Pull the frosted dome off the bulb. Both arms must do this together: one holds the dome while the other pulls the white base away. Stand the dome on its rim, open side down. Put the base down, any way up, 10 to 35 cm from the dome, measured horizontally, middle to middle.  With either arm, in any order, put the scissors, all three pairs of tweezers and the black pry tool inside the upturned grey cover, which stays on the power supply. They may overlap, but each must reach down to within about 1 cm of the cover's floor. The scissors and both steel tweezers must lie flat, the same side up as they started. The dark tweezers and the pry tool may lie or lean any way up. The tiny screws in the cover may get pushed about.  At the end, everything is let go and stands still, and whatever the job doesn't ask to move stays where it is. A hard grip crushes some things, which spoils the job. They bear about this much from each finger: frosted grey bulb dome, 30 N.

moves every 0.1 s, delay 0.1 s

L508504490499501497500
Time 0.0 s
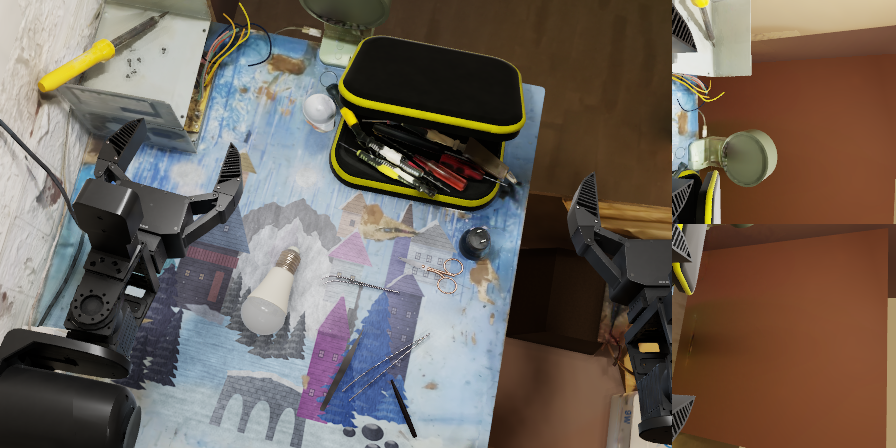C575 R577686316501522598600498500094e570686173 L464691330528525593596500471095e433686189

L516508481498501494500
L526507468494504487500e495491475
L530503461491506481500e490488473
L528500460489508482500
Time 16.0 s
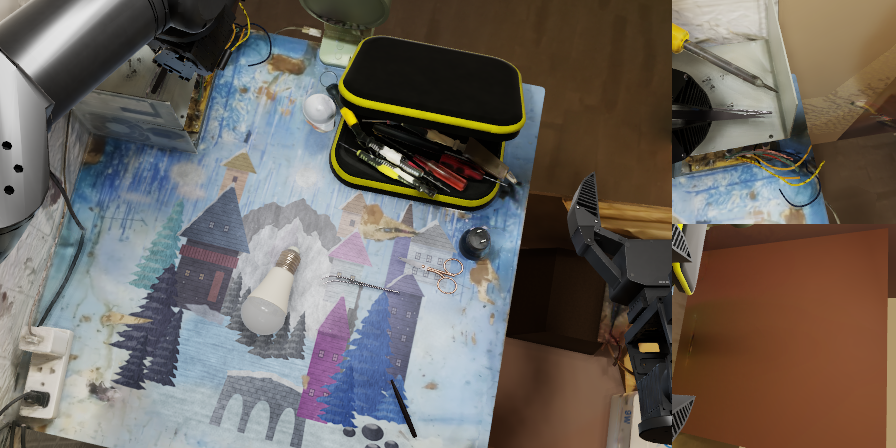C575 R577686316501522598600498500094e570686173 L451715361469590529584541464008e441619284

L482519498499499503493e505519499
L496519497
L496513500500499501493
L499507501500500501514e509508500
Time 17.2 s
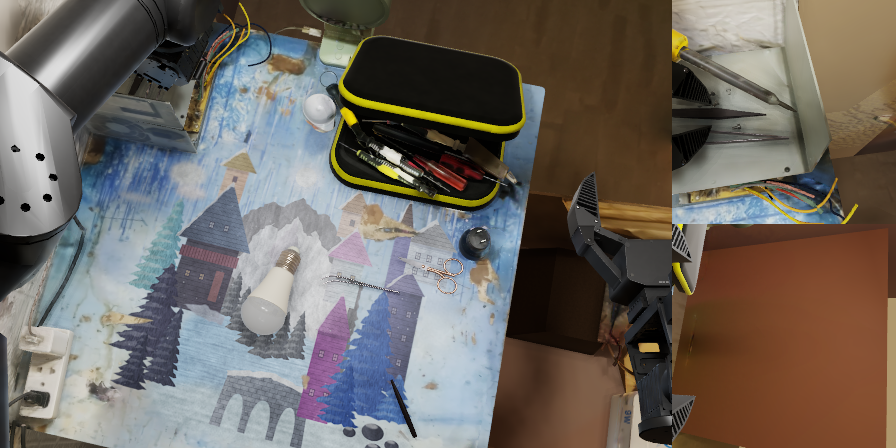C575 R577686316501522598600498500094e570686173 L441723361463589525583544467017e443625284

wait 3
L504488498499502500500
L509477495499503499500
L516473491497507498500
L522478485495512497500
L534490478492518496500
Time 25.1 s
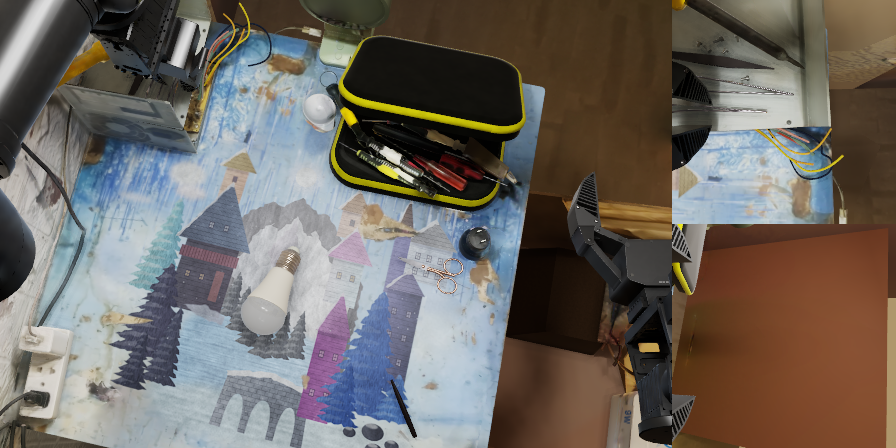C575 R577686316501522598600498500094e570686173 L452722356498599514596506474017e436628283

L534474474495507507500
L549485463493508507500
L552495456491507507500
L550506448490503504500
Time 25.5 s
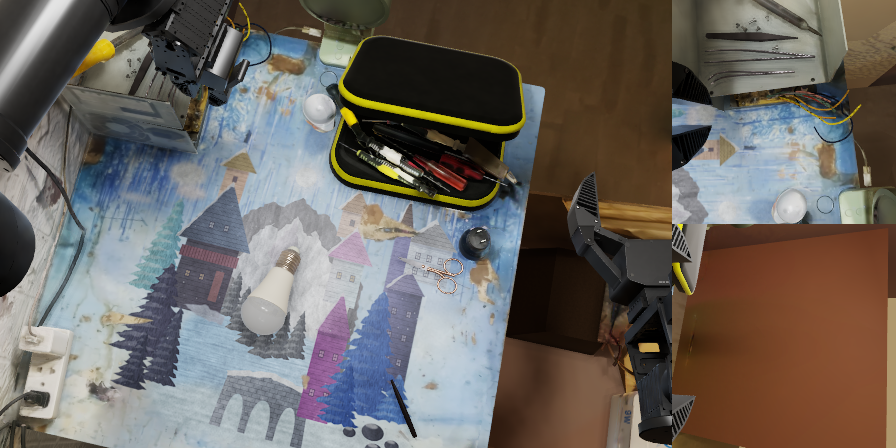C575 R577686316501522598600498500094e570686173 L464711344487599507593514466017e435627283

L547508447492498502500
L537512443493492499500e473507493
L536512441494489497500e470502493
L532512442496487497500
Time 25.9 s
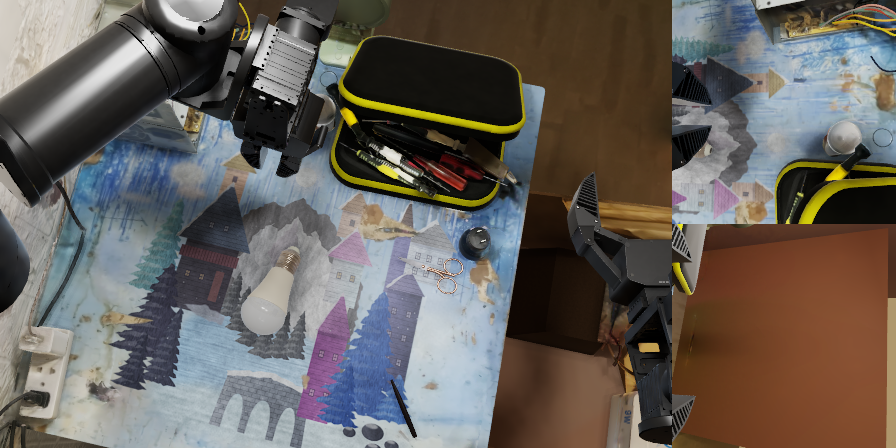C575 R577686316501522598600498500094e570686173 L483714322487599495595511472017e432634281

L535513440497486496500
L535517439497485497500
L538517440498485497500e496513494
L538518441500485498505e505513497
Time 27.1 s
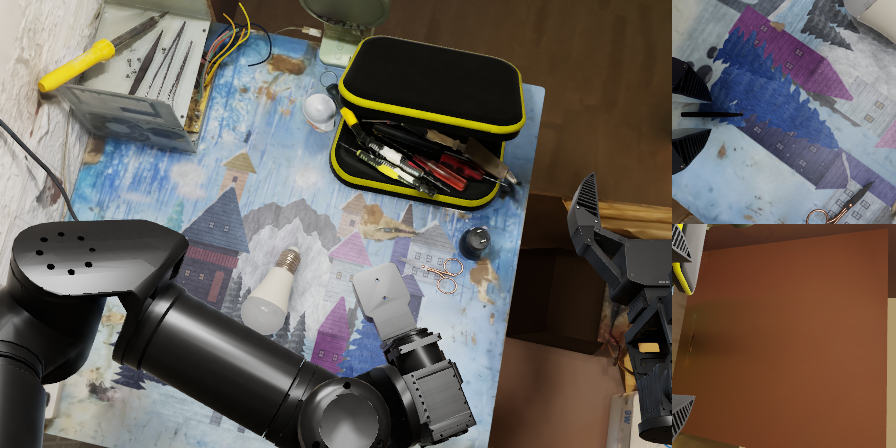C575 R577686316501522598600498500094e570686173 L521735259499600501593500536022e443656272

L502505492e508498502
Le504494504
L502499500
L502499499
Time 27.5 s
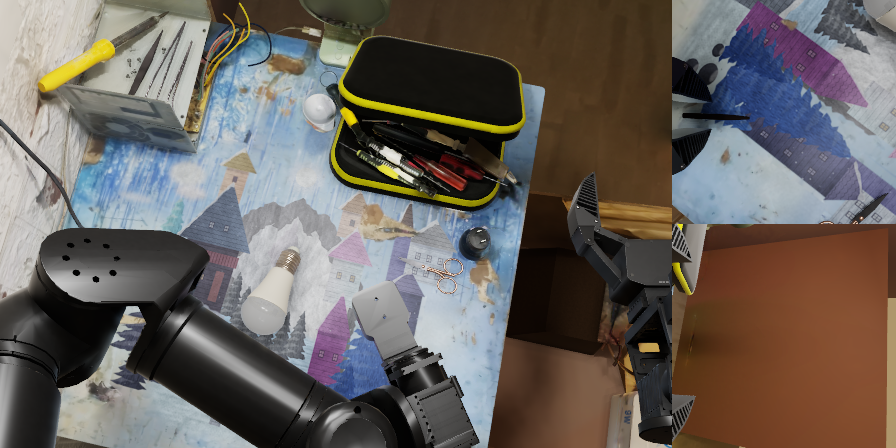C575 R577686316501522598600498500094e570686173 L521737256499600502593500538022e446657272

L502499499
hold
hold
hold
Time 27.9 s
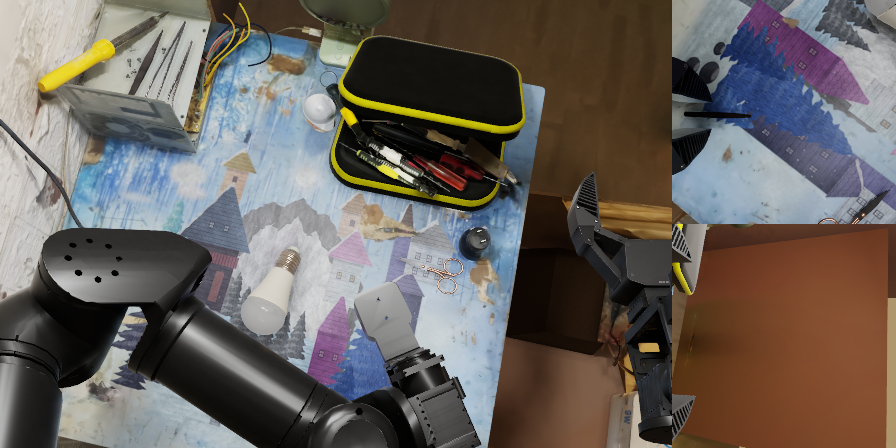C575 R577686316501522598600498500094e570686173 L522737256499600502593500538022e447657272

hold
L501511499
L501521499
L499524498499499501500
L499521498
L500516498
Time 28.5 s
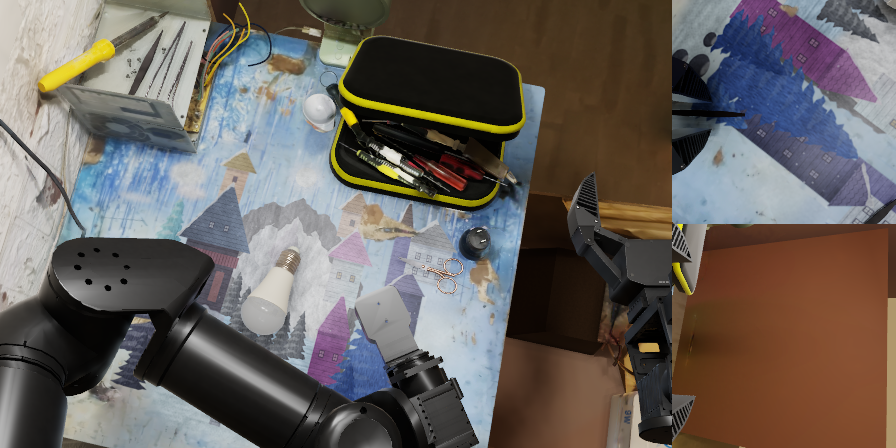C575 R577686316501522598600498500094e570686173 L522744256499600502592500538022e447660270

L499512498
L499506498500500500478e502498502
L499503499500500500478e503496503
L500500501500500500485
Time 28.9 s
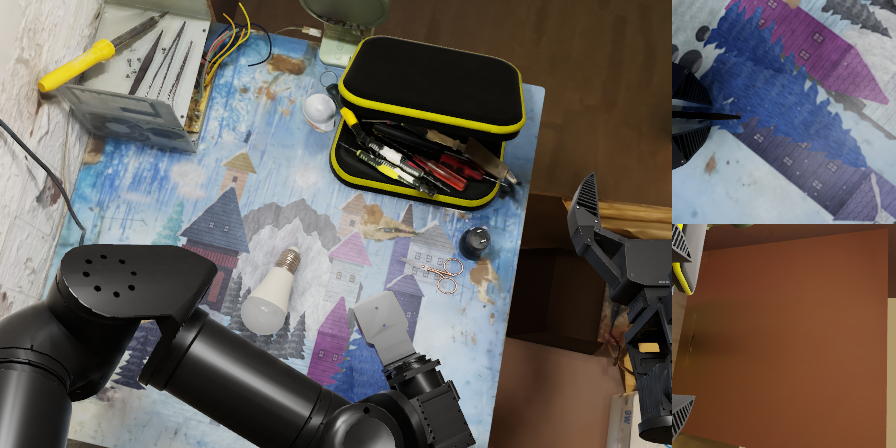C575 R577686316501522598600498500094e570686173 L522748255499600502592500538011e448661269

L501500501500500500495
L501500500500500500495
L501500501500500500495
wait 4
L497490505500501500495
L494480511500502501495
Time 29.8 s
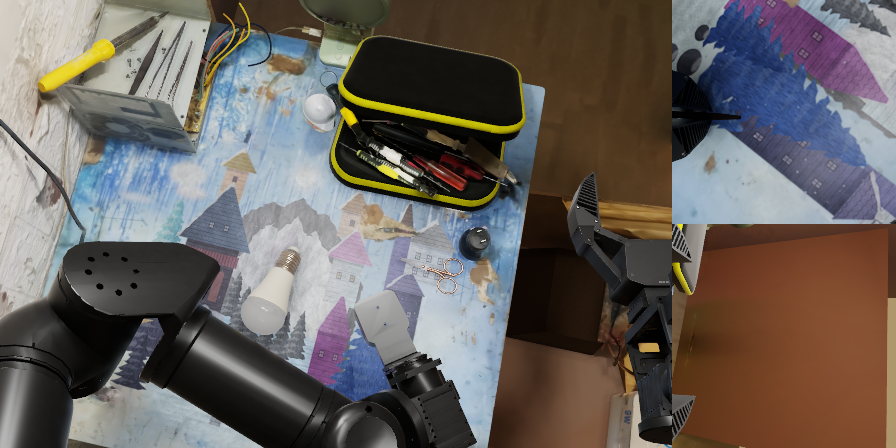C575 R577686316501522598600498500094e570686173 L522747256499600502593500538006e448659270

L483475532502505502495
L474476548503508504495
L467480560503509505495
L466483562504510505495
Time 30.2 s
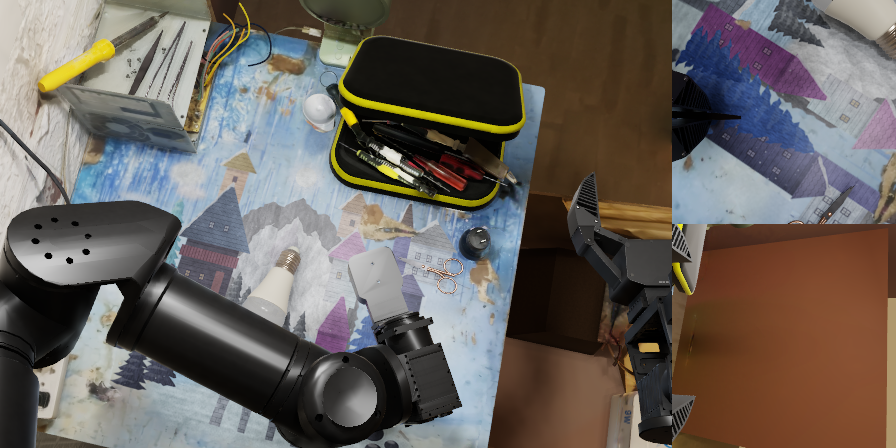C575 R577686316501522598600498500094e570686173 L515739268495600503596504528006e441650276

L462485565504509505495
L462486563504510505495
L460486563505509505495e479465506
L460485561505509505495e482468504
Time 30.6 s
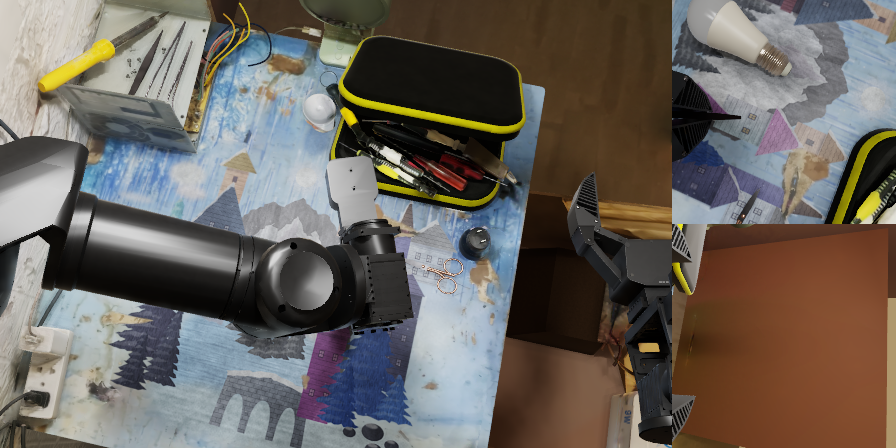C575 R577686316501522598600498500094e570686173 L502733292490599509599509512006e431636280

L459485562505509505495
L459485562504509504495
L460486562504508504495
L460486563505508504495
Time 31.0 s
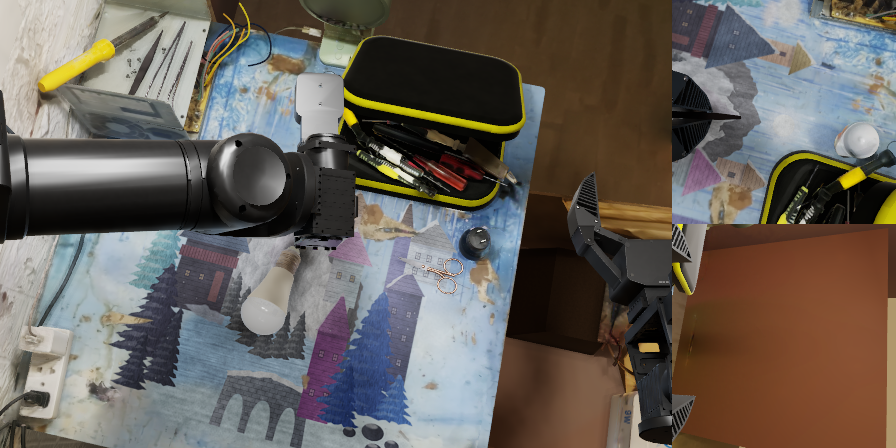C575 R577686316501522598600498500094e570686173 L488727316487598516599514497006e426626281

L461487561505508504495
L461486561504508504495e505494502
L460486558503508504495e509496503
L458486555501508503495
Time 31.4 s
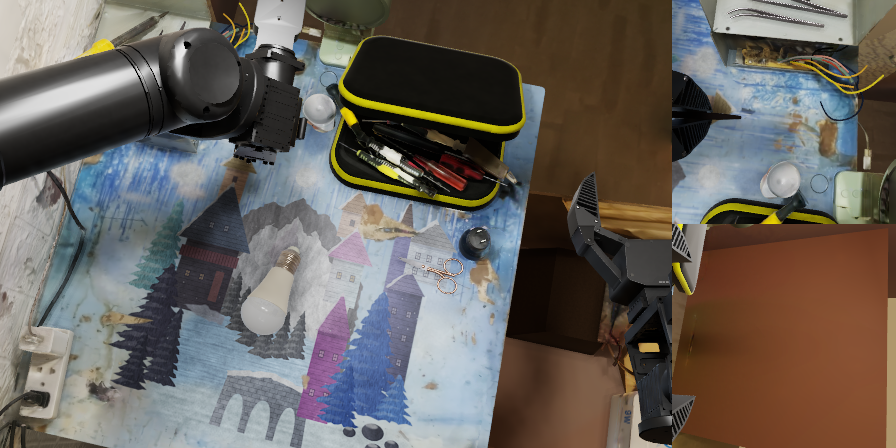C575 R577686316501522598600498500094e570686173 L474722340485596524597519484006e428621282

L450485543498509504495
L442481536497508505495
L442490519495506505495
L448499506493504505495
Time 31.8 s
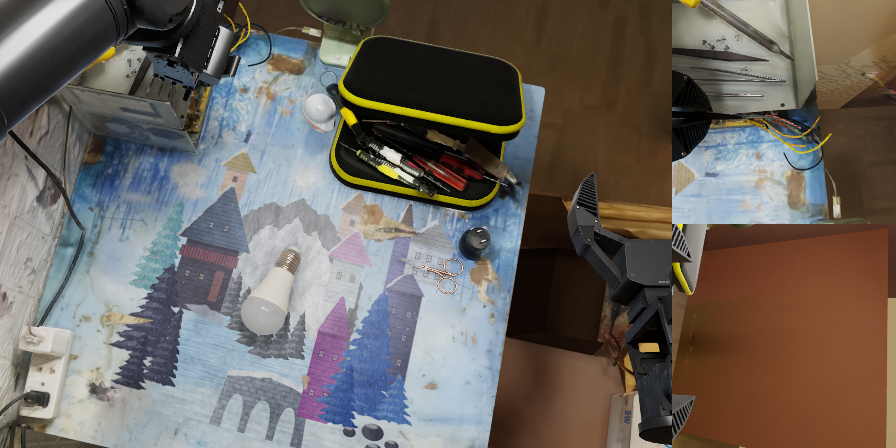C575 R577686316501522598600498500094e570686173 L455717357484596522593522470006e434618284

L465511499494503504495
L479517500497501503495
L490520497e503516499
L494516498e501514499
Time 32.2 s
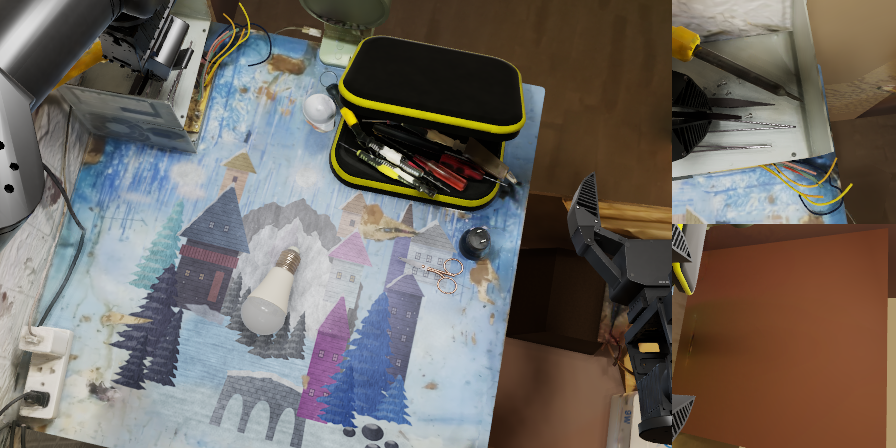C575 R577686316501522598600498500094e570686173 L443719358481597517591524465006e439619284

L500510498500499499514
L498505499500500500510
L499502499500500499508
L497502499
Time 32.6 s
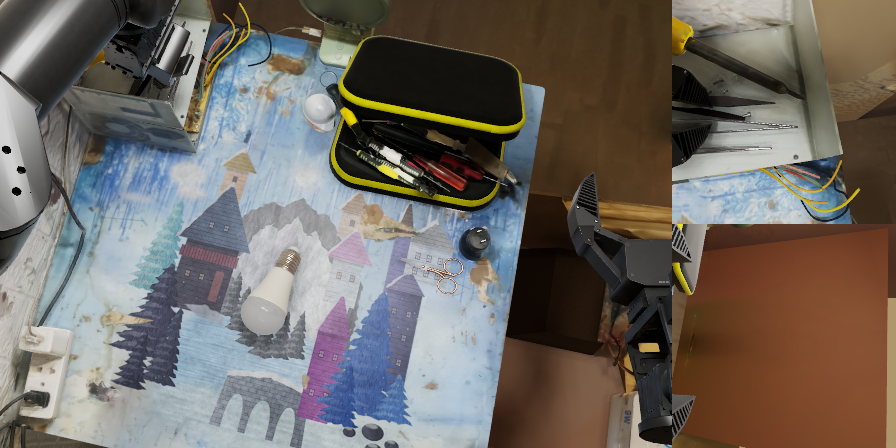C575 R577686316501522598600498500094e570686173 L443723358481597517590524465013e440623284

L496501499
L496501499
L497501499
hold
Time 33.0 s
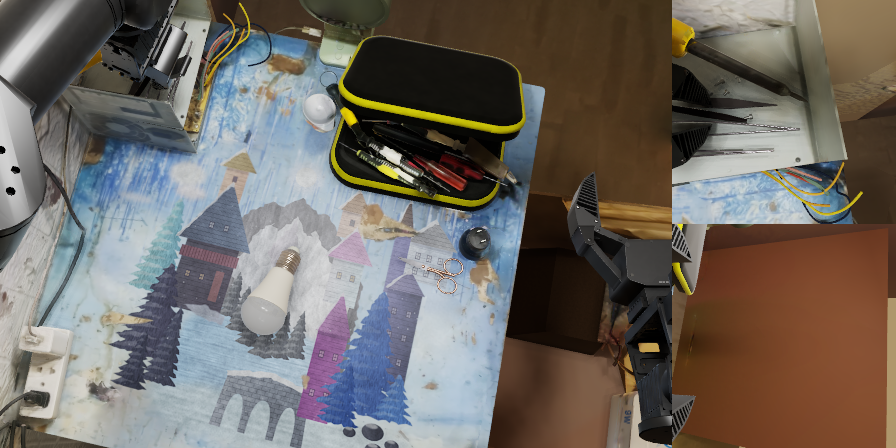C575 R577686316501522598600498500094e570686173 L442723358481597517591524465014e439623284

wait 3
R492508498498498498500 L502489499
R484517496496495496500 L505478497499501500500
R477523495492489492500e536493501 L515471496499505500500
R475525495489485489500e548491509 L523472494498508500500
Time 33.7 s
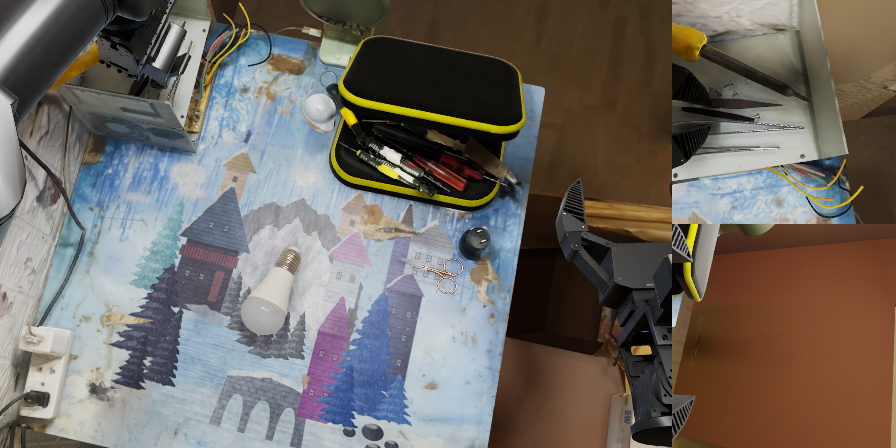C575 R573690315496526597600494505094e573685173 L443718356480597516590524464014e437620284

R476521497488484486500 L533483488496514499500
R473518498488483487500 L538492486496518498500
R474516498488482487500 L543502477495522498500
R475518497488482486500 L541506473495523499500
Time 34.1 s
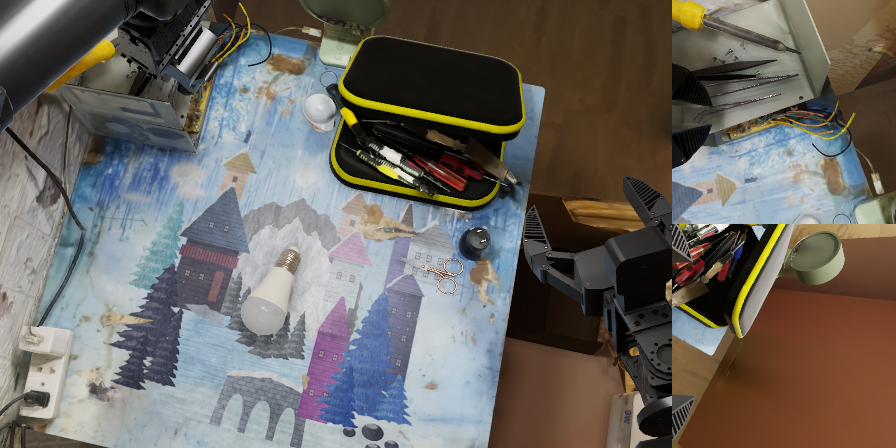C575 R563700314481546587593480530094e590681180 L455713350485598514581520445014e436614284

R475518496488482486494 L538511472495523499507
R475520495488482486494 L534514475496522499507
R475520494488482486490 L530510478497516499509e501504500
R474521492488482487492 L527504482498510500506e503505501
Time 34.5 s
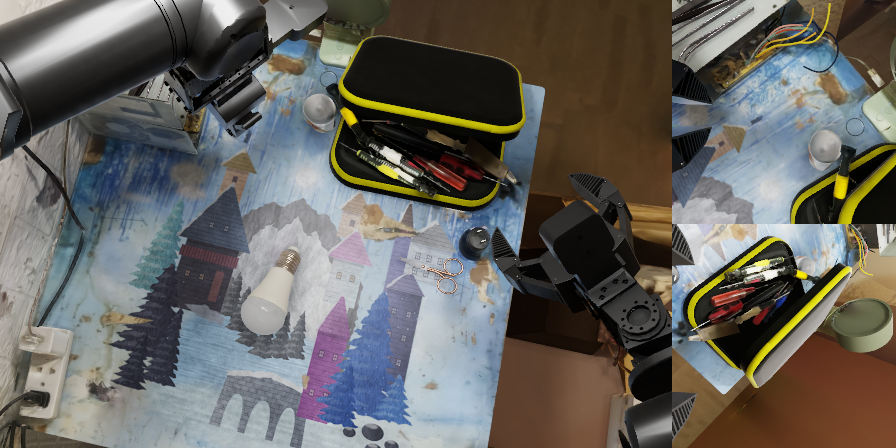C575 R553708311472565570577472557090e603676196 L470717340491599512561515422020e436612284

R474520490488482487490 L517502490499505499500
R475521489487482486493 L507501496
R476520489488482485490 L502501499
R479519489488482485493
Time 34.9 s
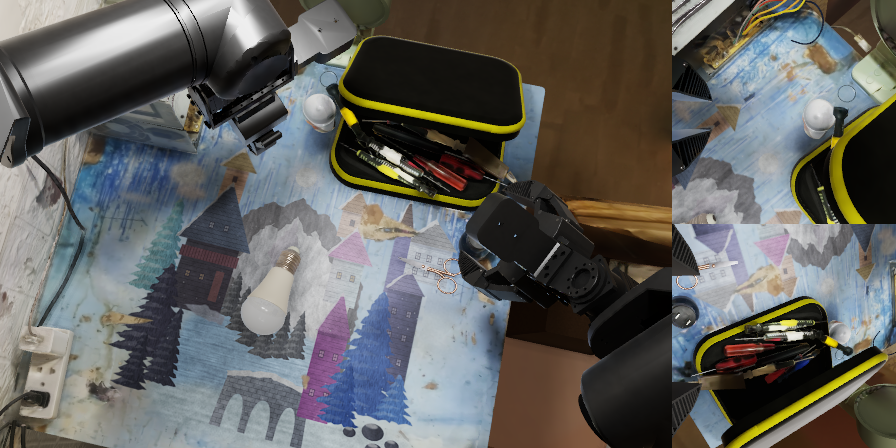C575 R543716307469580551558473577081e608670213 L475718337492599511556514418024e437613284

R483518488487483485490
R487516490488483485493
R493516491488484485491
R498516493487484484493
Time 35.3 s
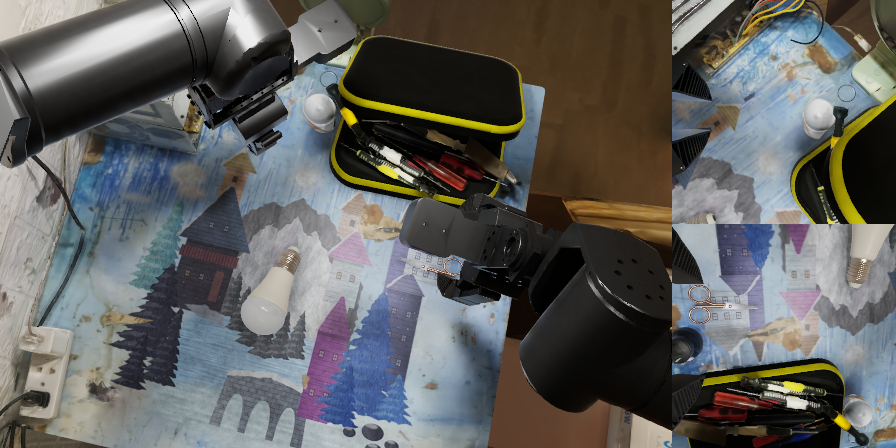C575 R535725301478595524528482594070e605658235 L475718337492599511556514418024e437613284

R502517495488485484491
R505517497489486484493
R507519497492489488500
R506518500495493492500
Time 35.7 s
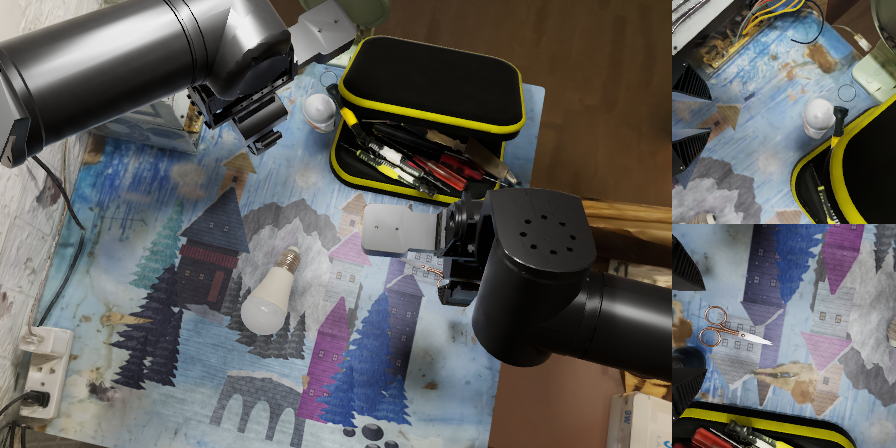C575 R535731298493600505508496600061e598649249 L475718337492599511556513418024e437613284

R505512499497497496500
R501503500
hold
hold
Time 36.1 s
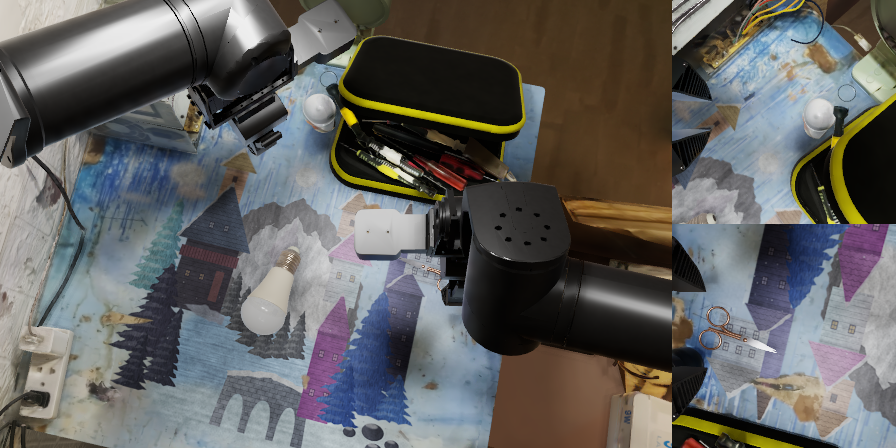C575 R536736298500600500501500600060e595647252 L475718337492599511556513418024e437613284

hold
R501511500
R500522499500501500500
R500529497
R499529497
R500520499
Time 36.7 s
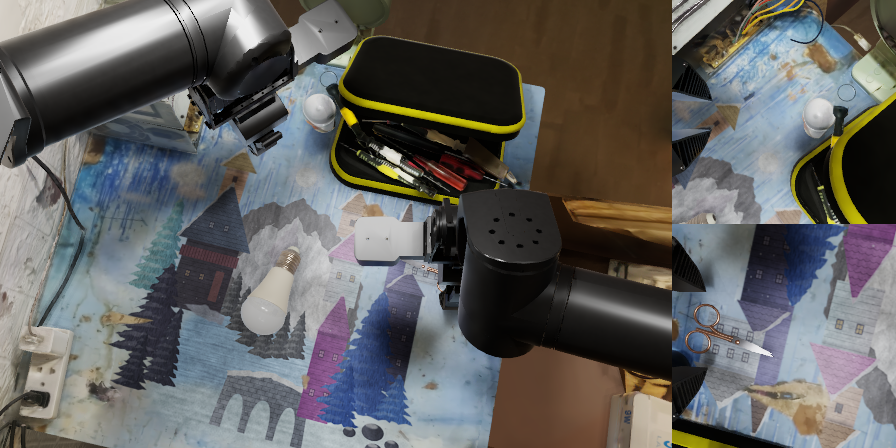C575 R536742297500600500501500600060e593651251 L475718336492599511556513418024e437613284

R500512499
R499507501
R499506500
R499504500500501500460
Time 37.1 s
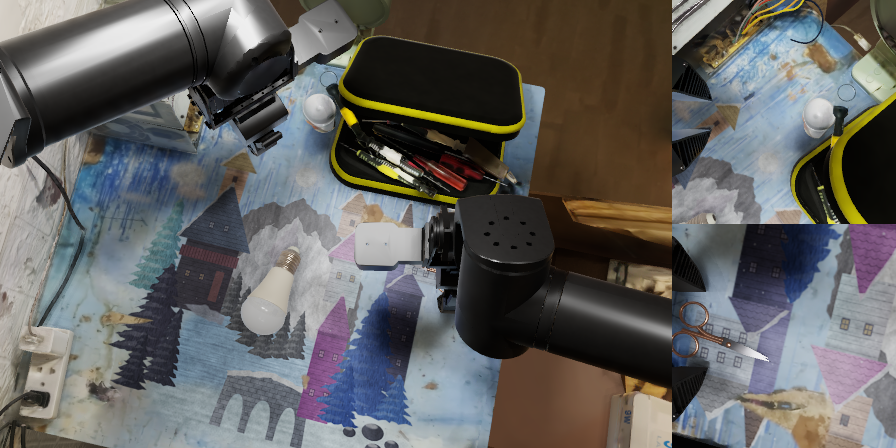C575 R537749297500600500502500600060e592653250 L475718336492599511556513418024e437613284

R499502500500501500460
R499500501500500500460
R500500501500500500460
R499500500500500500460
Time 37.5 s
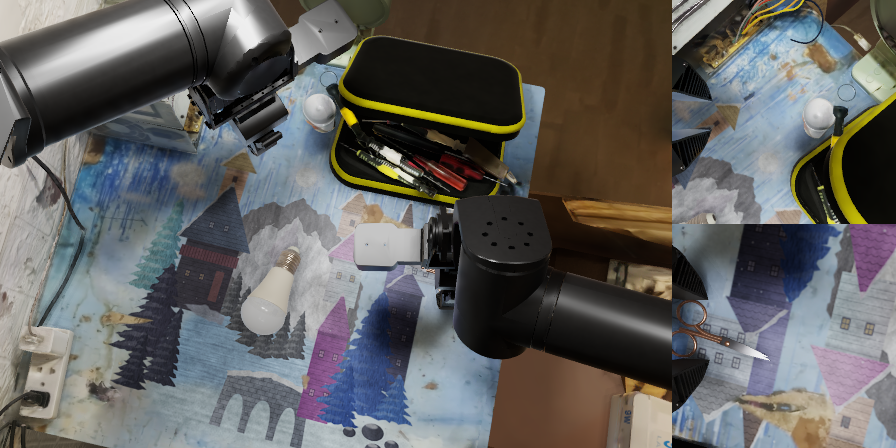C575 R537749297500600500502500600048e591654250 L475718336492599511556513418024e437613284

R499500500500500500460
hold
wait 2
R495493497
R490486495
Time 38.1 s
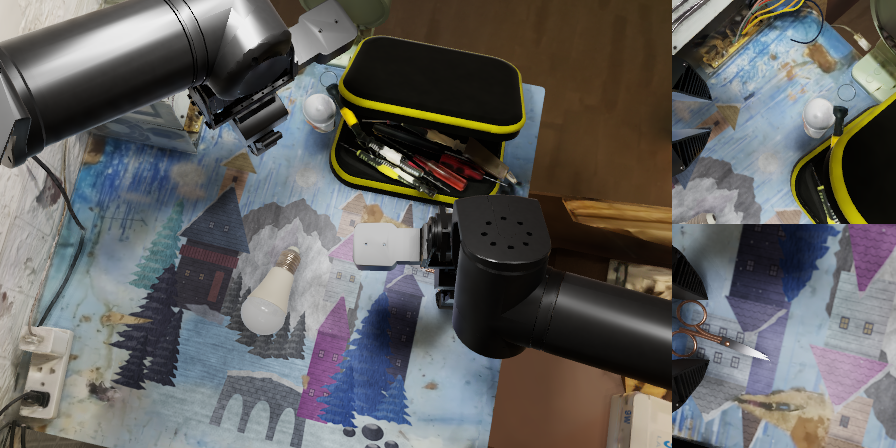C575 R536749297500600500502500600048e591654250 L475718336492599511556513418024e437613284

R481485492500498500490
R477488490500497500490
R472494486500494501490
R470498485500493500490
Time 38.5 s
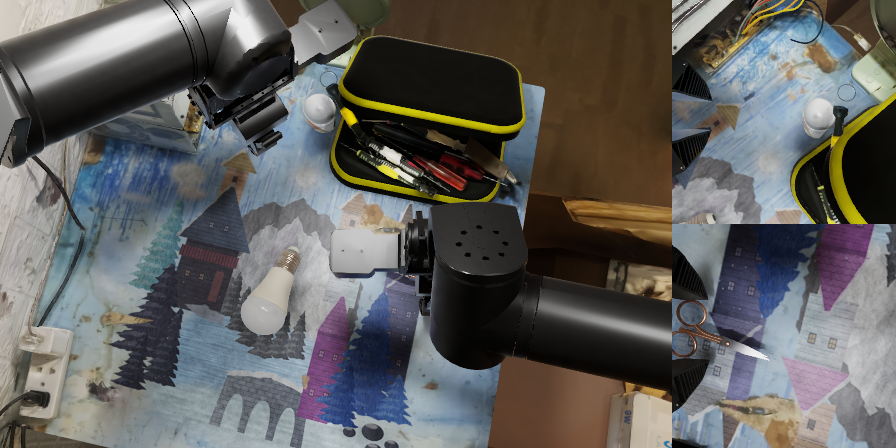C575 R529744294500600500500500600048e588653252 L475718336492599511556513418024e437613284

R471501485500493500490
R472502486500493500490
R477507488500495500490
R479511488500497500490
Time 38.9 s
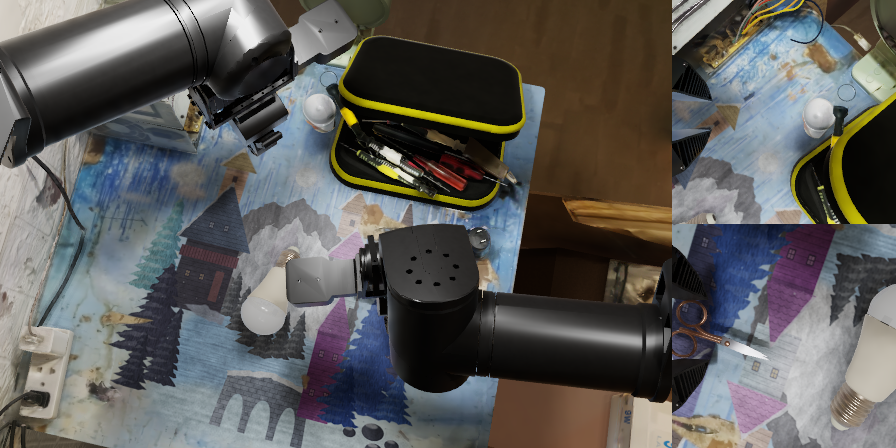C575 R517744289500600500490500600048e581655254 L475718336492599511556513418024e437613284

R488512492
R493510495
R498506499500500500514
R499503499500499500511
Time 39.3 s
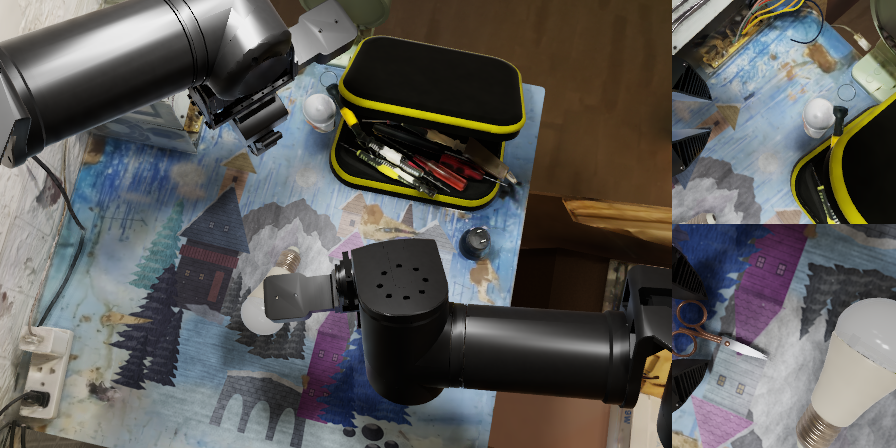C575 R512748286500600500489500599048e576657254 L475718336492599511556513418024e437613284

R501501500500500500510
hold
hold
hold
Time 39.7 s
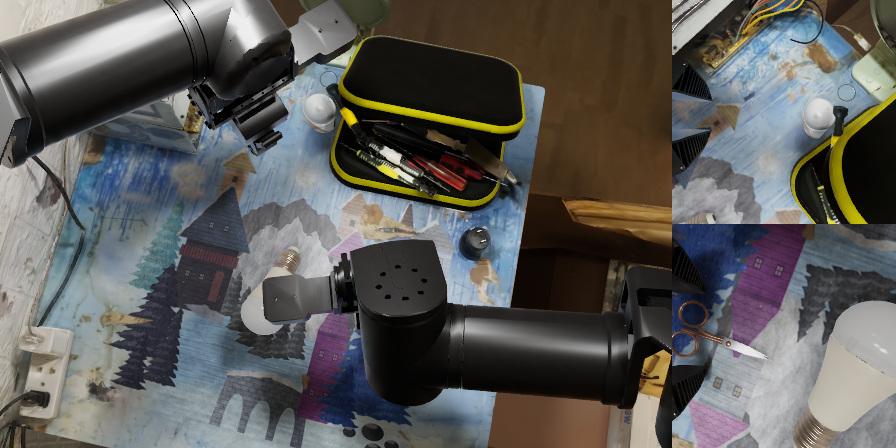C575 R512749286500600500488500599058e576658254 L475718336492599511556513418024e437613284

R504488499501501501500
R507475498501503502500
R512470498502507506500
R515472496502510510500
R523477492502514513500 L509504489500502500500
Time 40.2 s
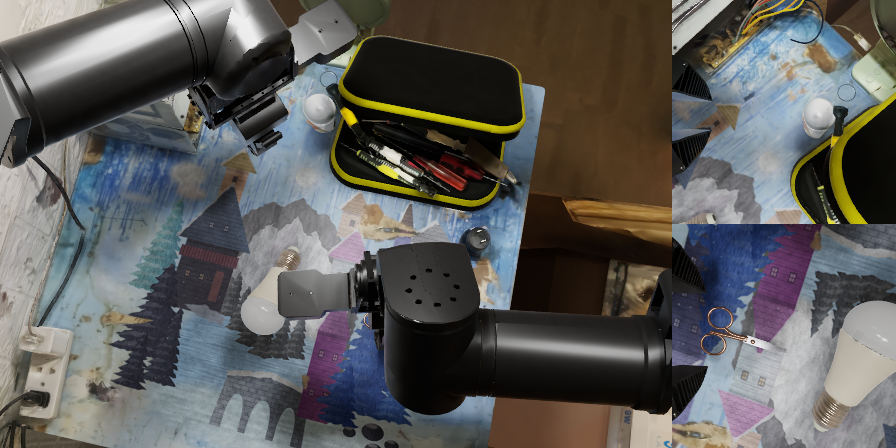C575 R516740285495600503496497600058e585657251 L475718336492599511556513418024e437613284

R525479491503516516500 L517508478499505500500
R531480489503518516500 L530513463496514499500
R534480488503518516500 L537515457495521499500
R537480488503517517500 L543516448494525499513
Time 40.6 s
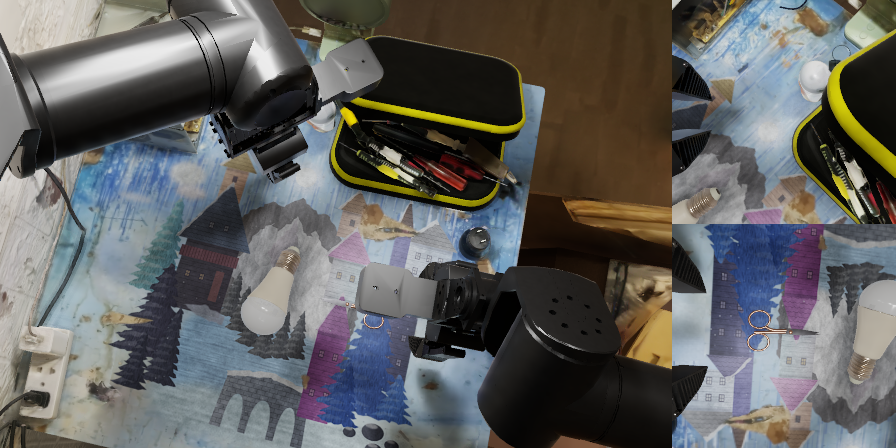C575 R528731282476596511520494598058e603662231 L483722327494599510545511411024e438614284

R540481488503518516500 L542516446495526500513
R543482489504518516508 L541517445495526499523
R543482489504517516508 L541518445495526499517e518518500
R547484489504517514509 L537518448496525499520e518521500
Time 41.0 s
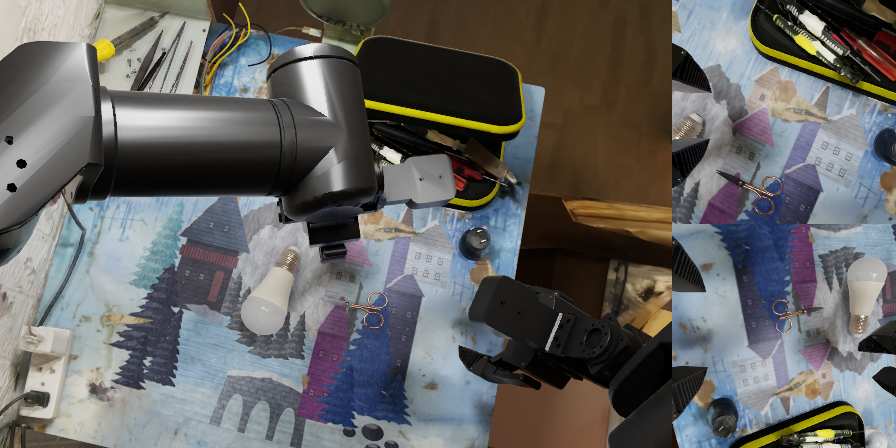C575 R543724278457587525544496590061e617662201 L500728306497600505509505401043e445617285

R546484489505516514505 L539518447495524498513
R539487489503511509505 L526519463497517498508
R534489490501506504500 L513521478498510499500
R517493495 L502514492499504500500e502515498
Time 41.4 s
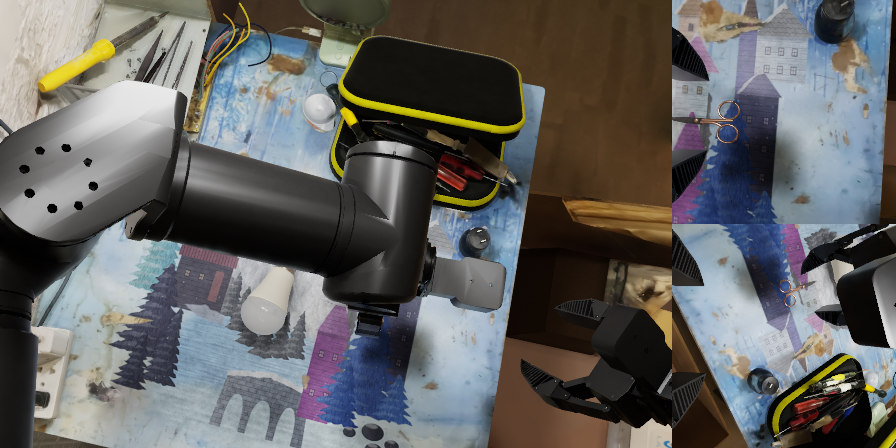C575 R559717273449577538560500580068e621654176 L512736288500600500481500402058e452623284

R507498498 L501505497e499510499
hold
hold
L499499501
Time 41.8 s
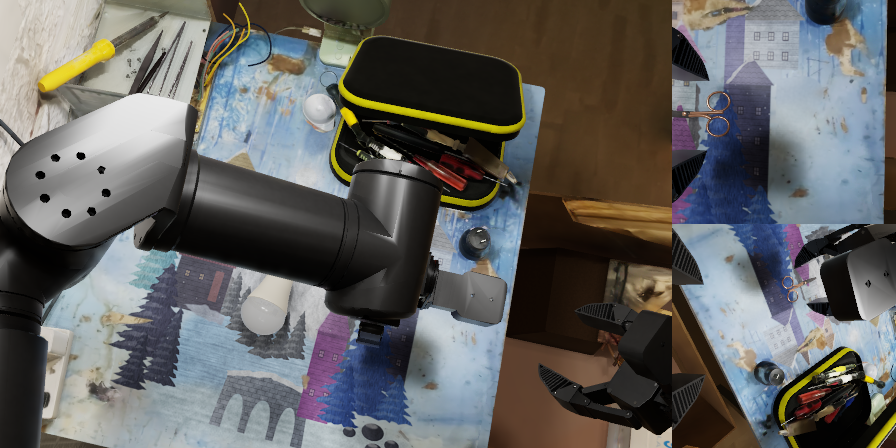C575 R562716273449577539561500579070e622652172 L513739286500600500478500403058e453626284

L498499501
hold
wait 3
L500513501
L501526501500499500500
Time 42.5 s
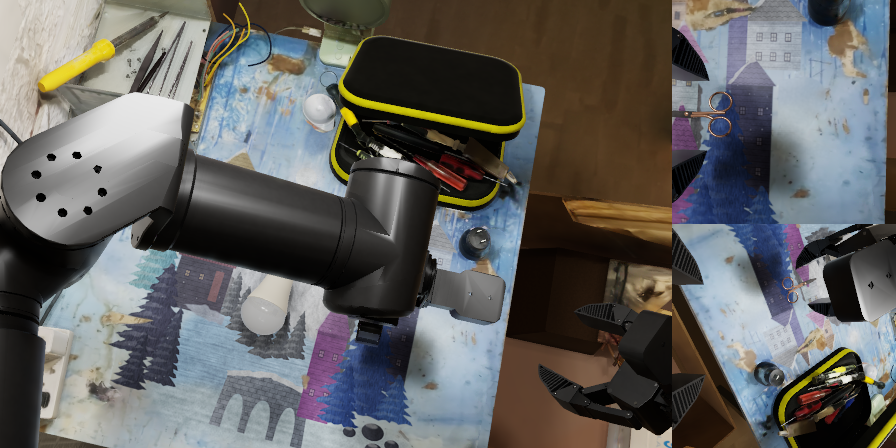C575 R562716272449577539561500579070e622652172 L513738287500600500478500402058e453626284

L499526498
L501519496e502522495
L502512499e499519496
L502509496
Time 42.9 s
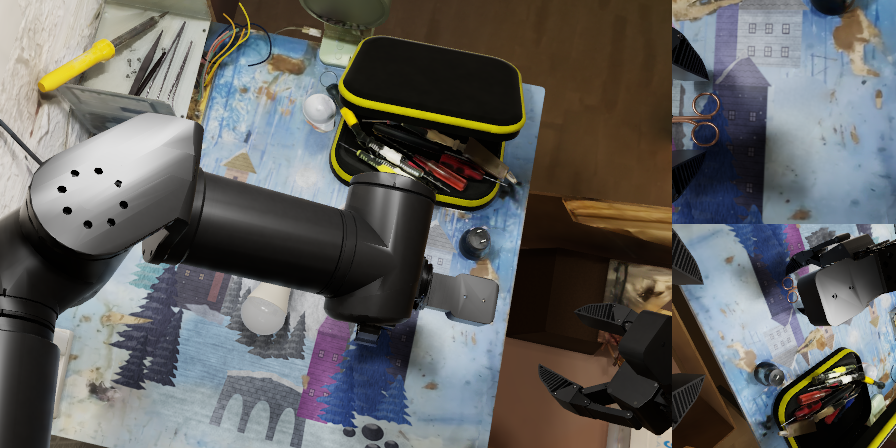C575 R562716272449577539561500579070e622652172 L513747287500600500479500402058e454633282

L500505500500500500460
L500502500500500500460
L500501500500500500460
L500501499500500500460e499505498
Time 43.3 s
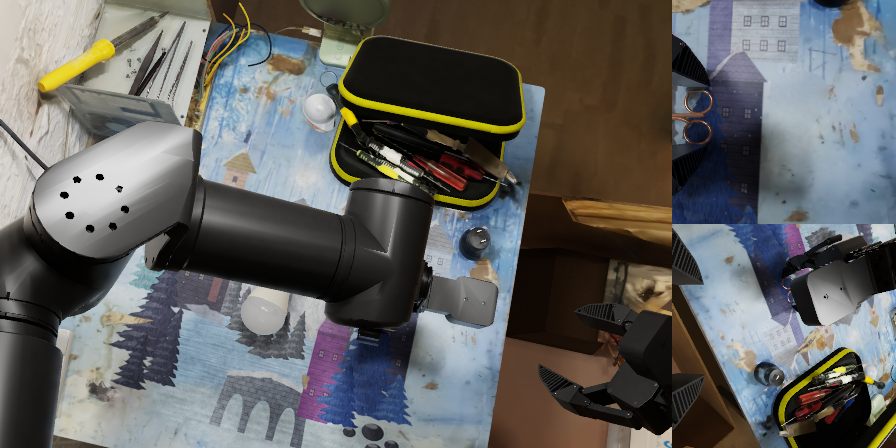C575 R562716272449577539561500579070e622652172 L513749287500600500479500402049e453635282

L500501499500500500460e499505498
L500501499500500500460
hold
hold
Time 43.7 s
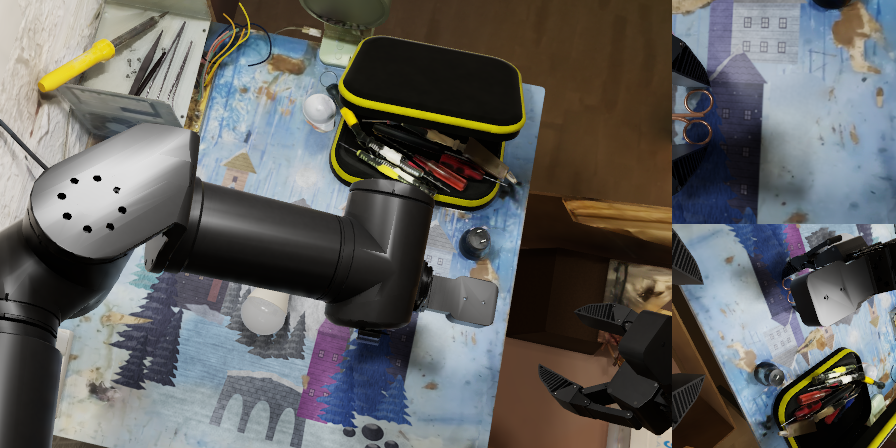C575 R562716272449577539561500579070e622652172 L513749287500600500479500402049e453636281

L499489503499499500490
L497478507
L491466530500496499490
L485462546499494498490
L476465559500492498490e472477504
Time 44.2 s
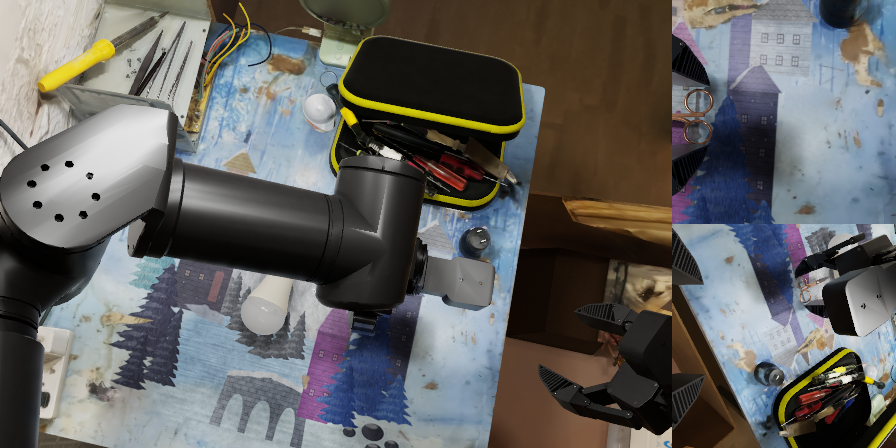C575 R562716272449577539561500579070e622652172 L510741291501600496482496402049e449631283

L470469561501492498490e471482501
L466474558500491497490
L465475559501492496490
L465480563502491497490
